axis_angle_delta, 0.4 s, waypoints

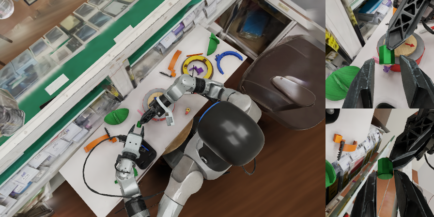R 234 125 179, 5 96 -29, -34 29 90, 17. L 225 152 177, 54 -76 -36, -84 -53 -14, 26. Camera 82 155 919, 18 -16 -97, -67 -74 0

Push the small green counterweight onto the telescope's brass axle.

right rotation: 0.64 0.59 0.50 0.1; gripper: 0.0
left position: -1.2 1.8 0.8; rotation: 0.91 -0.07 -0.41 0.7; gripper: 2.5
